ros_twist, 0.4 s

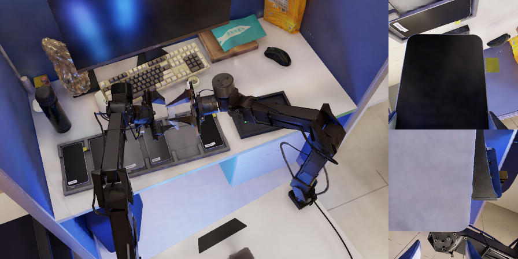R 361 -5 269, 36 92 -16, -90 30 -33, 40. L 405 -24 184, -8 -84 -54, 90 -29 32, 76. Camera -226 225 1209, 45 -24 -86, -48 -88 -1

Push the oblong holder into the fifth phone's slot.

right_twist: {linear: {x: 0.000, y: 0.000, z: 0.001}, angular: {x: 0.01, y: 0.00, z: 0.00}}
right_gripper: {position: 0.040}
left_twist: {linear: {x: -0.001, y: 0.000, z: -0.001}, angular: {x: 0.00, y: 0.00, z: 0.00}}
left_gripper: {position: 0.062}
